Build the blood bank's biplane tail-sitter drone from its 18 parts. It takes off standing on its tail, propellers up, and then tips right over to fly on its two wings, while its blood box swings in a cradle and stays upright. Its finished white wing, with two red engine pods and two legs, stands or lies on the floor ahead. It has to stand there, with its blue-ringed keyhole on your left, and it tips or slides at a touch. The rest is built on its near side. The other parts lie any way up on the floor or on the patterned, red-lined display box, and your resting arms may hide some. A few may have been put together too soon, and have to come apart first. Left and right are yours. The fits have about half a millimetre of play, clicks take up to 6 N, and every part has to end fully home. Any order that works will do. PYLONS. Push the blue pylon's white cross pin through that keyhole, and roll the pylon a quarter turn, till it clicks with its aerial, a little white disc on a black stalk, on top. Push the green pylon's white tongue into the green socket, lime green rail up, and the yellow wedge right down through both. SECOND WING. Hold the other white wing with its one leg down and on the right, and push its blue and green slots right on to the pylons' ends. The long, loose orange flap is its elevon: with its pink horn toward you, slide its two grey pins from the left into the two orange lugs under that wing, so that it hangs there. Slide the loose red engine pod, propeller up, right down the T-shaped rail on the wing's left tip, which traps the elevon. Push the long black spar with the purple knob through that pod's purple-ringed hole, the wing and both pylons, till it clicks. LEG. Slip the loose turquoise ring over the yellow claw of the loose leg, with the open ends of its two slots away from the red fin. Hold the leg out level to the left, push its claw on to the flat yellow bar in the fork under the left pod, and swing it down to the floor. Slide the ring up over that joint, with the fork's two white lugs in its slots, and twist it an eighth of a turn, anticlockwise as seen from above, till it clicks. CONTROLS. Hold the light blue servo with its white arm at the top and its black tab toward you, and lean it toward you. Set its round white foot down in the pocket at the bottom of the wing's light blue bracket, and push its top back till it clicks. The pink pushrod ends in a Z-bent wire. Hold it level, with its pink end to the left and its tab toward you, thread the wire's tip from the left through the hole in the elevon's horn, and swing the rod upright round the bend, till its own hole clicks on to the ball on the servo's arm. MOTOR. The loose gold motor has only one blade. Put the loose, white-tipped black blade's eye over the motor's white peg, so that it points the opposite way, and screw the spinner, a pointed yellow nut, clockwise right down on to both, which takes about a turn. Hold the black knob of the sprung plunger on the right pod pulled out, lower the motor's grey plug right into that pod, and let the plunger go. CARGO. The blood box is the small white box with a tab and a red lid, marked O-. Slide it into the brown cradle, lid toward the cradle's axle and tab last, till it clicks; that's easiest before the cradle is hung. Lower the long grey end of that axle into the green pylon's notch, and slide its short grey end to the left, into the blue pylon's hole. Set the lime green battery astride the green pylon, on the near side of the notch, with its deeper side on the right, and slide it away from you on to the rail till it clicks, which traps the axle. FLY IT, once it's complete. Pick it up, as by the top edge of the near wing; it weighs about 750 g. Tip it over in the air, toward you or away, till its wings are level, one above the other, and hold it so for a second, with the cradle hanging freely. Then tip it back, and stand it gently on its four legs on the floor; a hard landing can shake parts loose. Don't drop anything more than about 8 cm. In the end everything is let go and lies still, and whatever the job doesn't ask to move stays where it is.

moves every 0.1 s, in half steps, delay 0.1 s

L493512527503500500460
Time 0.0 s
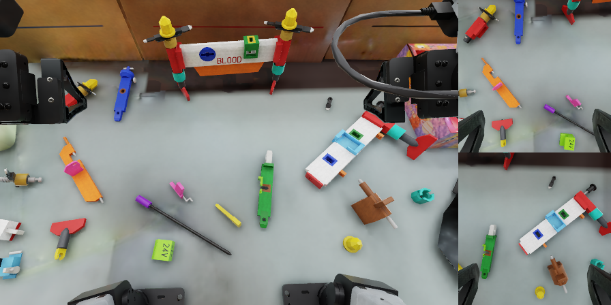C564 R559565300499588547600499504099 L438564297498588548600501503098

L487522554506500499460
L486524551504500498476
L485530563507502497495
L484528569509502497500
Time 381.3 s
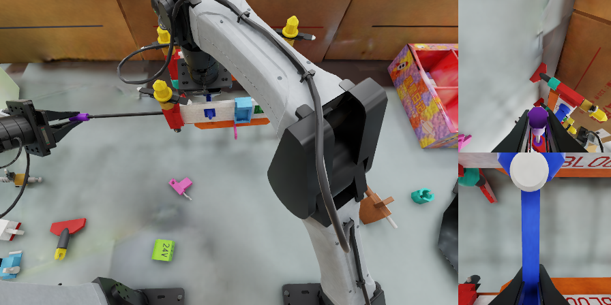C564 R487606338500596527600498507010 L417605320545558568495426567015

L514502500494498501490
L516502499493498500490
L513502499493498500490
L506504499
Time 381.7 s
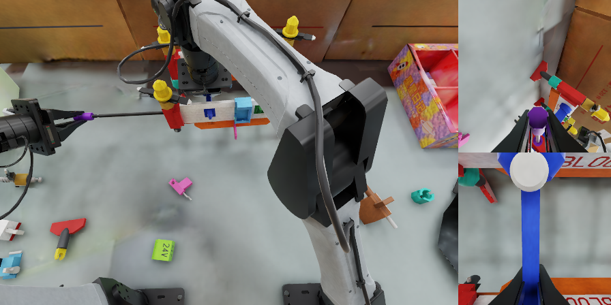C564 R487606338500596527600498507010 L420605320545559567496427568015

L501504498
L501506498
L501506498
L501506498
L501506498
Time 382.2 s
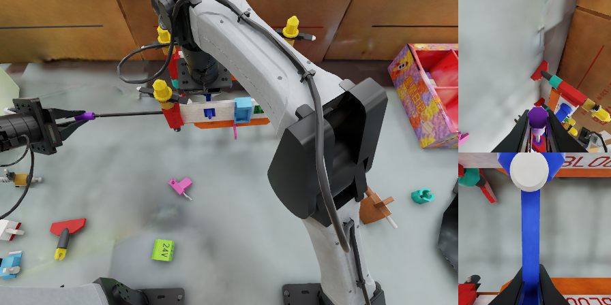C564 R487606338500596527600498507010 L421605320544560567496427568015

L501504498
L501504498
L500504497
hold
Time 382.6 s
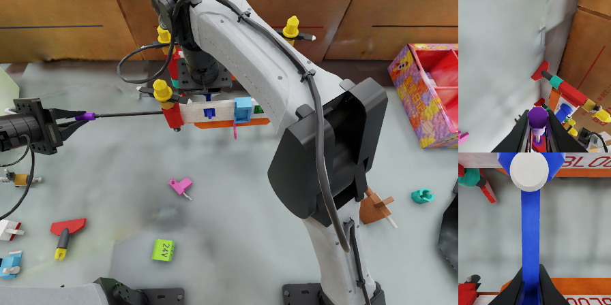C564 R487606339499596527600499507010 L421605320544560566495428569015

hold
L503502502
L509500504
L514498505
L514496505
L512494504
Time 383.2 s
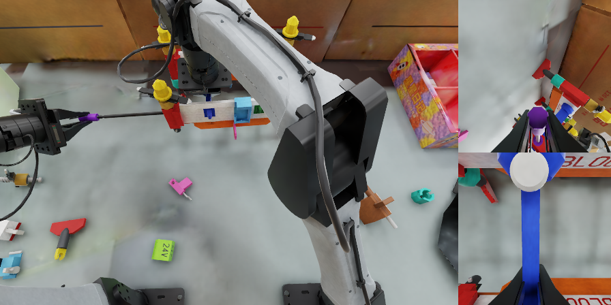C564 R487606338499596527600499507010 L423606320545561565494429571015

L512494504
L514496505
L514496508505502503490
L514494508505502503490
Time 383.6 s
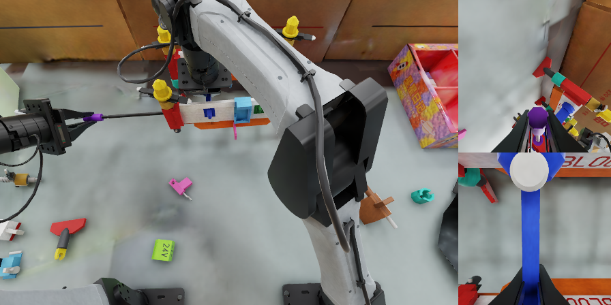C564 R487606338499596527600499507010 L425606320545561565494430571015

L514494508505502503490
L514494505
L515494503
L519496504
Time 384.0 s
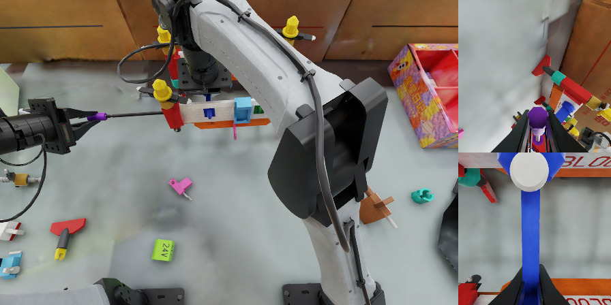C564 R487606338499596527600499507010 L427605320545561565494429570015

L521498505
L521498505
L521496505
L514496505
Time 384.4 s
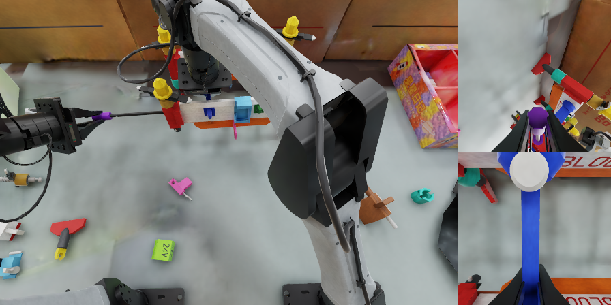C564 R487606338499596527600499507010 L430605321545561566493429570015

L508494503
L503496502
L502496501
L502496501
L502494501
L502496501
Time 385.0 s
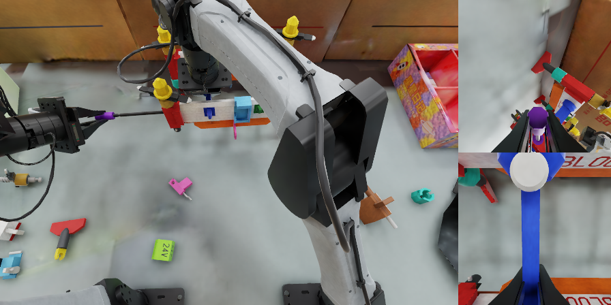C564 R487606338499596527600499507010 L431605321545561566494429570015

L502496501
hold
hold
hold
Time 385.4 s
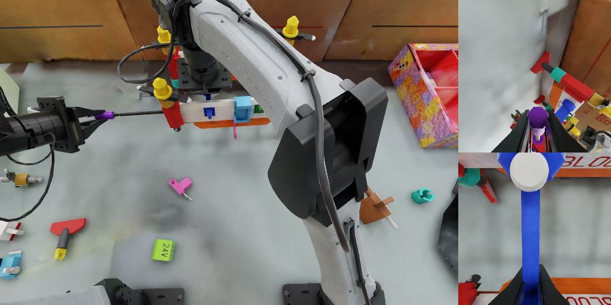C564 R487606338499596527600499507010 L431605321544561566494428570015

hold
L510500500502500501490
L519500497502498501490
L527500492500496500490
L534502490
L539504496
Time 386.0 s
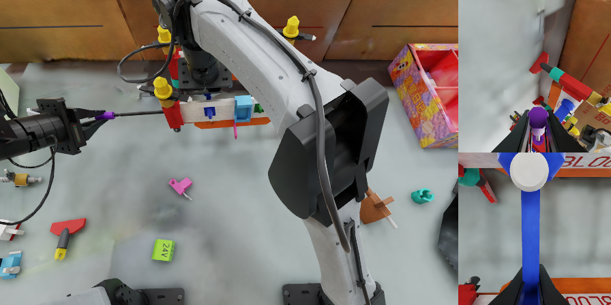C564 R487606338499596527600499507010 L432604320542560568494427568015

L540506499
L540508501
L538508502
R499500504 L536506501496498495490
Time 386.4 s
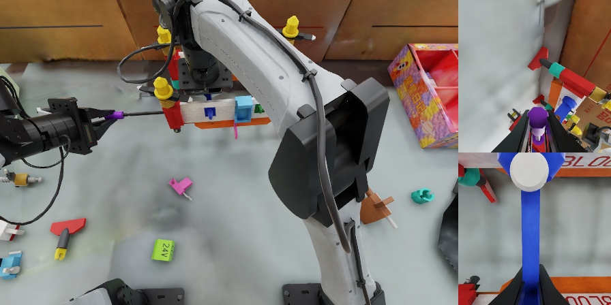C564 R487606338499596526600499508010 L437604321542560568495426568015

R499500504 L534506500495498497490
R499500504 L533504498495498497490
R499500504 L531504497495498497490
L533506498
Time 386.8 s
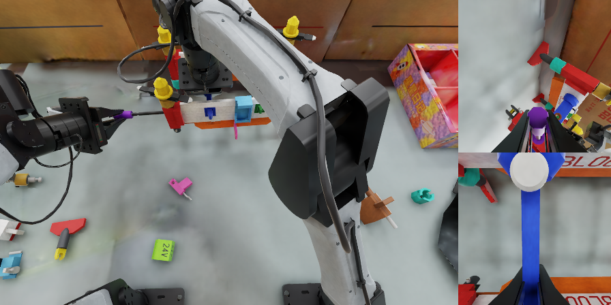C564 R487606338500596526600499507010 L442604321541560568494427568015

L530506499
L529508501496500495490
R498500503 L527508499496500495490
L526506498496500495490
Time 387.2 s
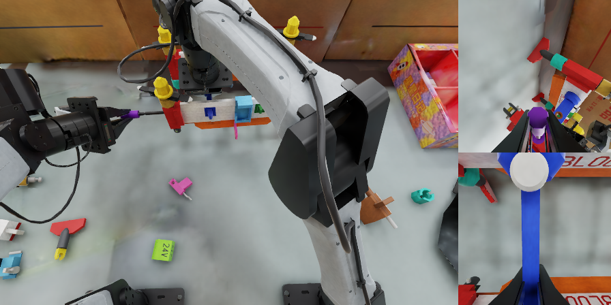C564 R487606338500596527600498507010 L445604321541560569494426567015

L526506498495500497490
L518506498493500495490
L516506499493500495490
L509506497496500495490
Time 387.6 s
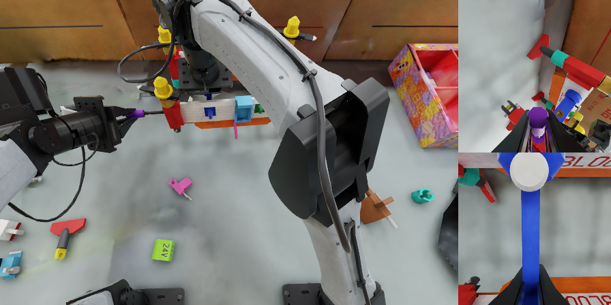C564 R487606338500596527600498507010 L448604322541560569495426567015

L509506497496500495490
L508506496496500495490
L508506496496500495490
L508504496495500497490
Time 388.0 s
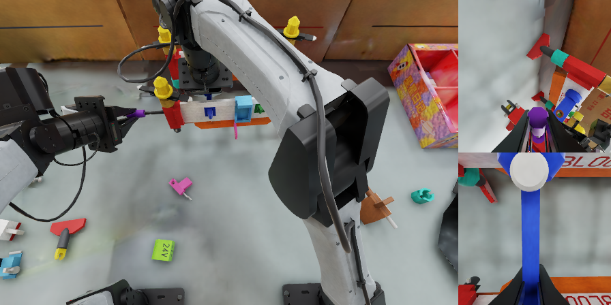C564 R487606338500596527600499507010 L448604322541560569494426567015

L505504496495500497490
L503504495
L503504495
L502504497
